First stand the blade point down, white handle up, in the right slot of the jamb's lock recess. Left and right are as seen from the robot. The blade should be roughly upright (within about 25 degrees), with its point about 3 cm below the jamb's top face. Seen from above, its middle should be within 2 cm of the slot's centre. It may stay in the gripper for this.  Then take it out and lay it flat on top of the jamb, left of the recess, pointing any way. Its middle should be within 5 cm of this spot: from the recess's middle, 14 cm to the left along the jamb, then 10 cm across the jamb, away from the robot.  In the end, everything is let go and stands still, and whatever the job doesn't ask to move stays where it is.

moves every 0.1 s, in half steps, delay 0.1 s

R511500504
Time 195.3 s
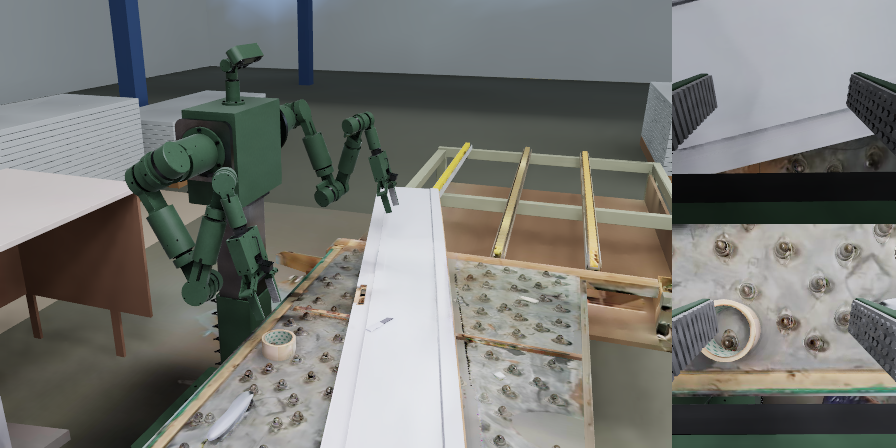C520 R459687597529595491467501406087e412673608 L553684791529595487465498406087e501668817

R519498509
R542498521504508500495
R563498529508516499495e531486497
R577502536514530498493e541484508
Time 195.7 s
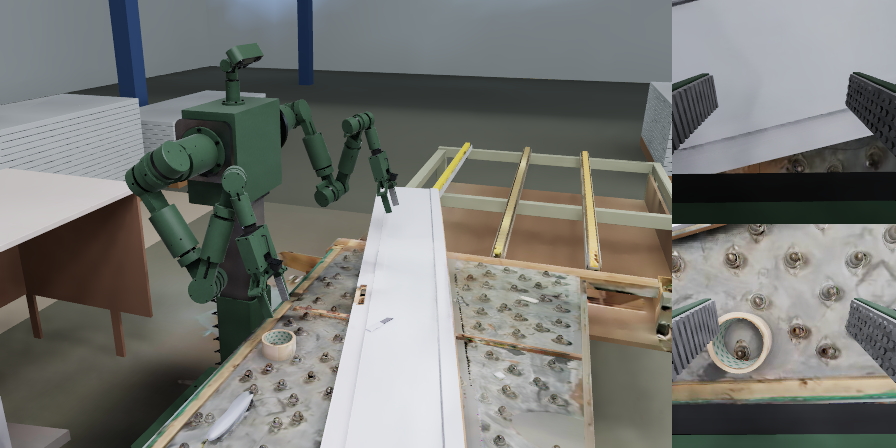C520 R468686602529595493461505408082e418672611 L553684791529595487465498406086e501668817

R587504538520544500500
R586506540525552502500
R581510538527558501500
R575512536526558504500
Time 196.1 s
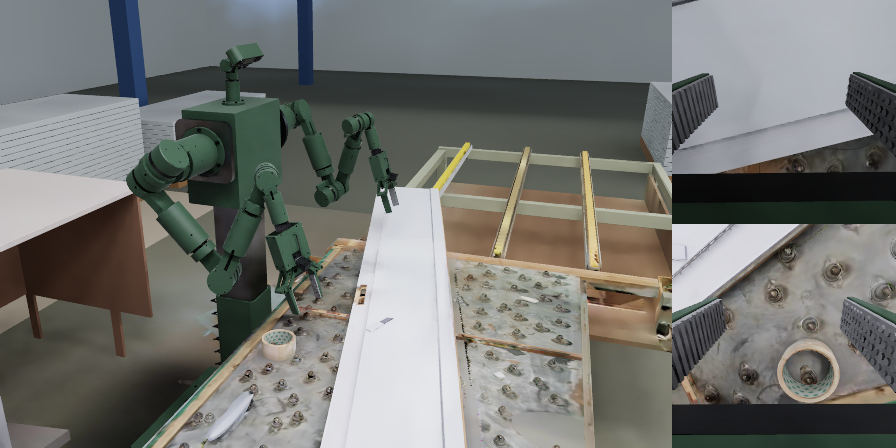C520 R487688610527596498428519434079e428668618 L553684791529595487465498406086e501668817

R570512534526560504500
R567514533527562506493
R563516533527562507493
R562516531527562506494
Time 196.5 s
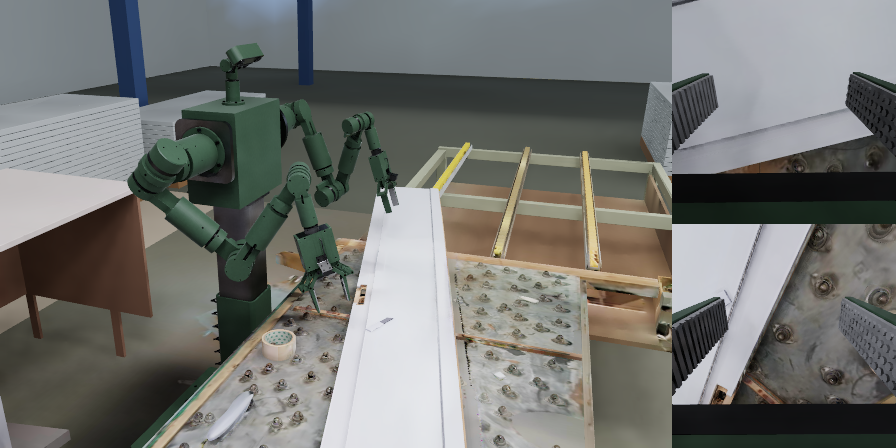C520 R502691617524597506405525481071e437663629 L553684791529595487465498406086e501668817

R560518530526562508500
R560522530525562513500
R560522530525562513500
R560526530524560514496
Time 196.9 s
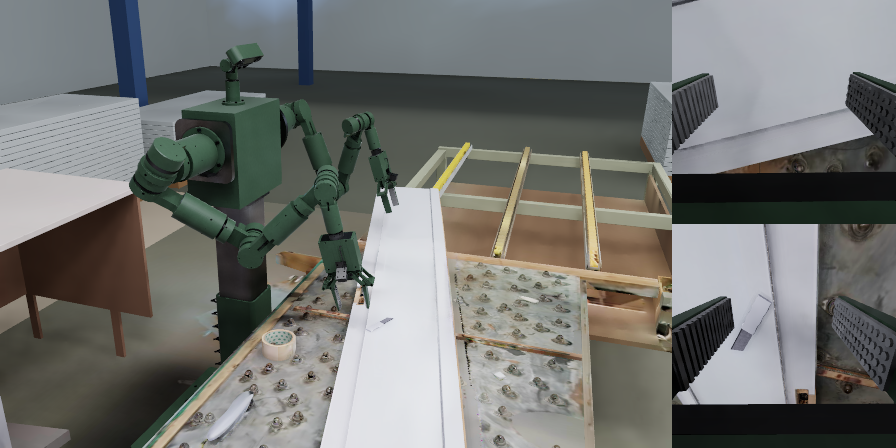C520 R516696623521597514407516533070e444657635 L553684791529595487465498406086e501668817

R561530530524558514500
R552532527517544510494
R545534522510532509500e512486488
R531528515507518506500e507494482
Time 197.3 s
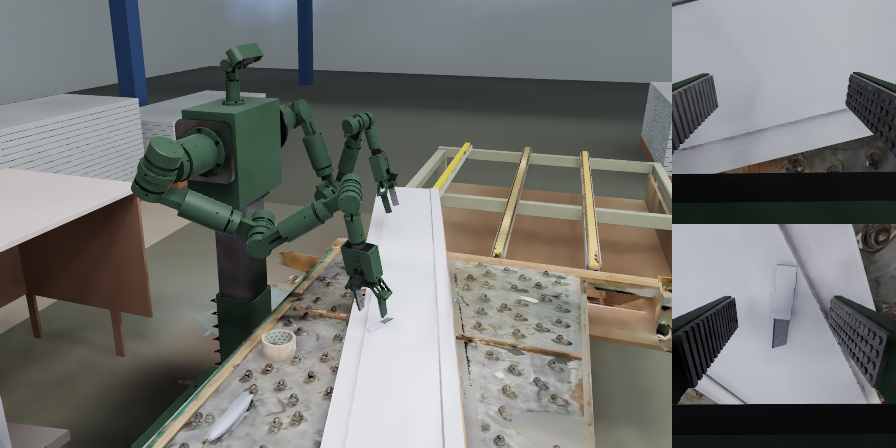C520 R528703630519596520424501565064e449652637 L553684791529595487465498406086e501668817

R515520504
R508510503
hold
hold
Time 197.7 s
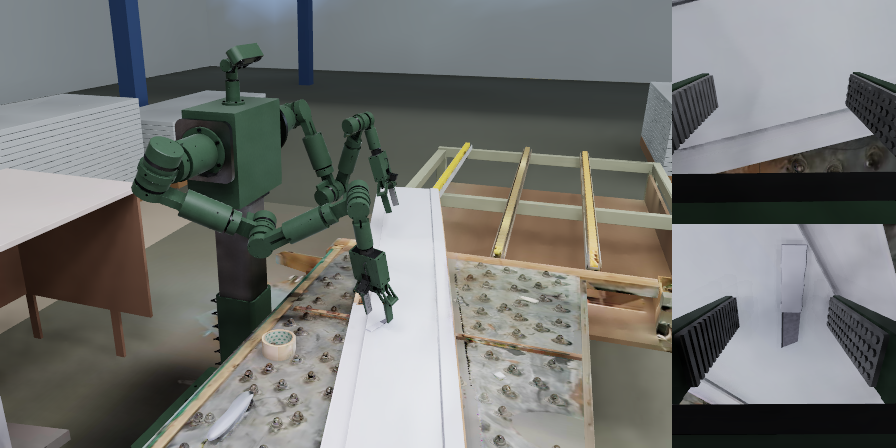C520 R530706630519596521425500567064e450651635 L553684791529595487465498406086e501668817

hold
R493504499500500500472
R487508499500500500472
R487516501500500500483
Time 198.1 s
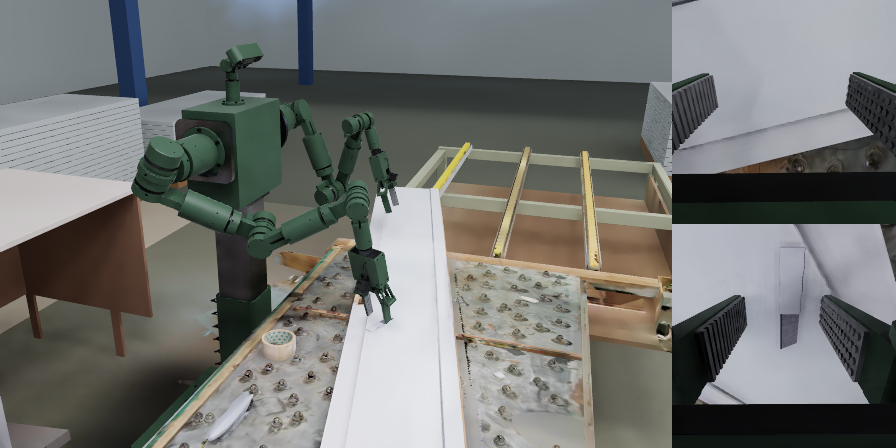C520 R529706630519596521426500567034e449652636 L553684791529595487465498406086e501668817

R487522501
R492518501500500500505
R498512501
R500506500e496506486
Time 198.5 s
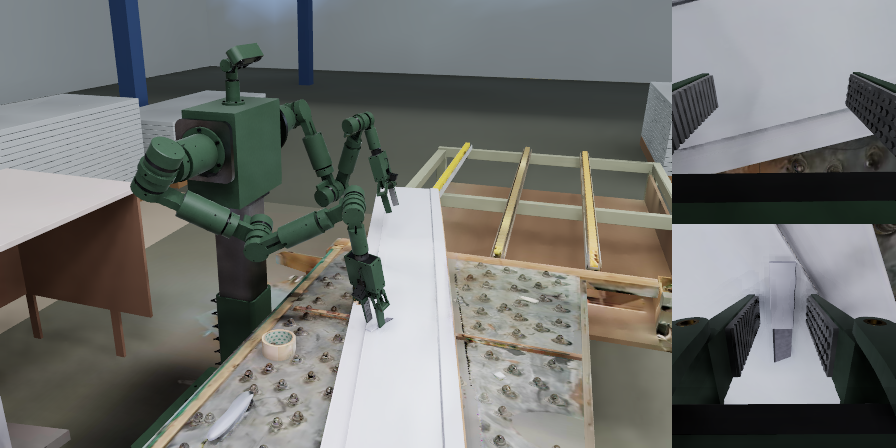C520 R528710630519596521426500567034e447655636 L553684791529595487465498406086e501668817

Re496504486
hold
hold
hold
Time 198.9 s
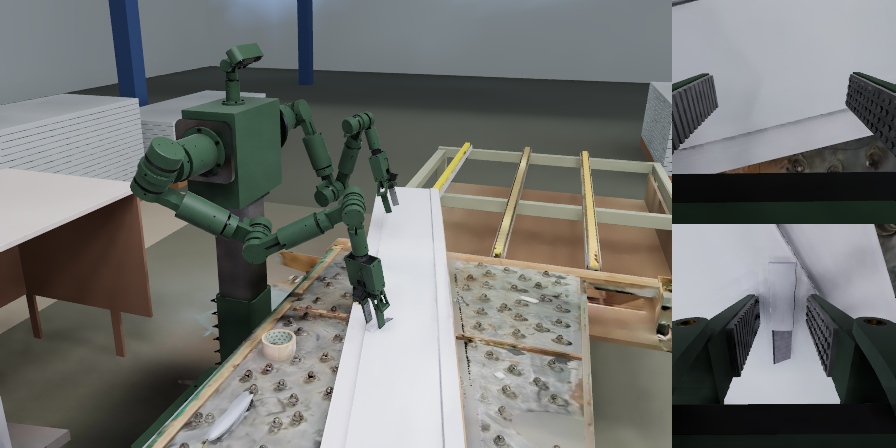C520 R528710630519596521426500567034e446655635 L553684791529595487465498406086e501668817

hold
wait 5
R501506502
R501508502
R500504500
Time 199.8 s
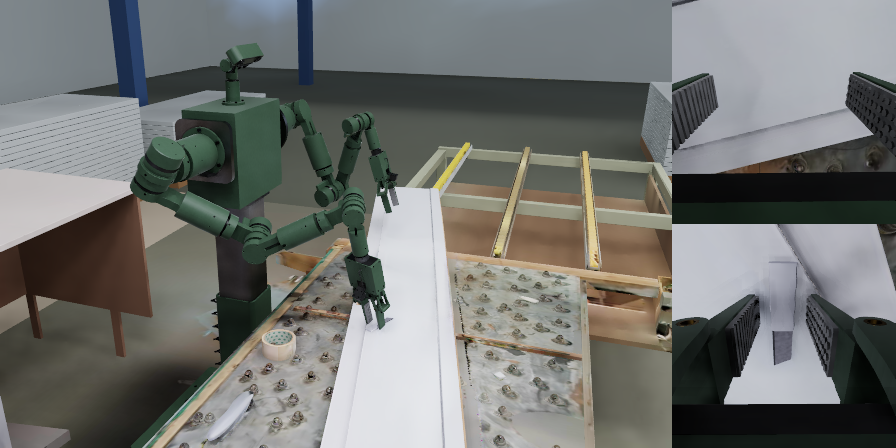C520 R528711630519596521426500567034e446655635 L553684791529595487465498406086e501668817

R500502500
R500504500
R501504502
hold
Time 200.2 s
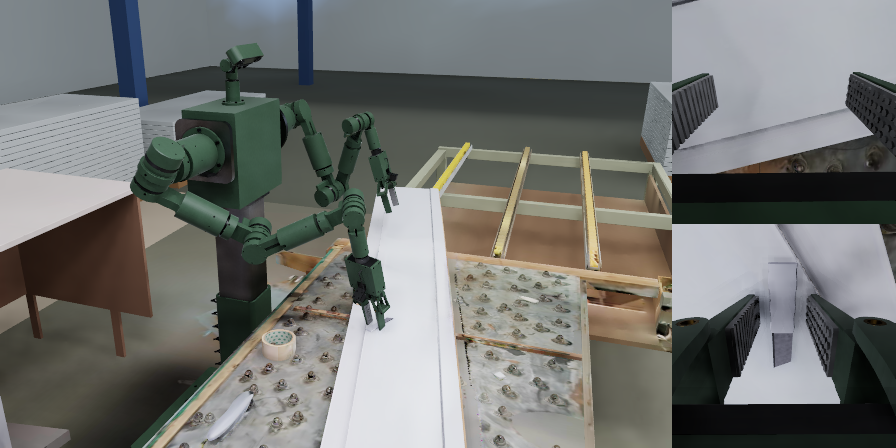C520 R528712631519596521426500567034e446656635 L553684791529595487465498406086e501668817

R500504500
R500504500500500500481
R500502500500500500481
R500502500500500500487
